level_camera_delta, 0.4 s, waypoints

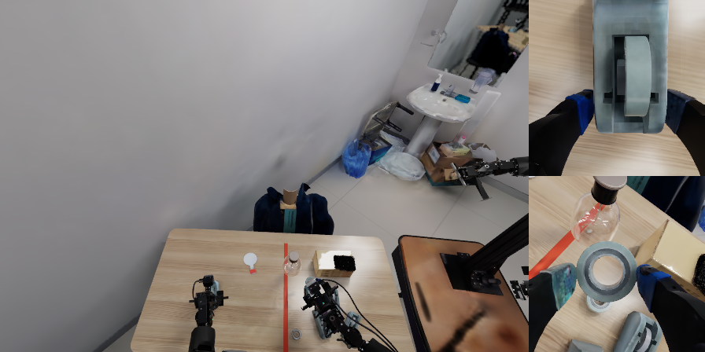R 194 1096 405, -21 52 83, 85 -31 42, 47. L -248 1241 389, -3 95 31, 100 0 10, 52. Camera 1278, 0 73 69, 100 1 0

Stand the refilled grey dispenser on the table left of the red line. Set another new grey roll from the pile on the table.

R488483496518488494457 L499501501500499500515
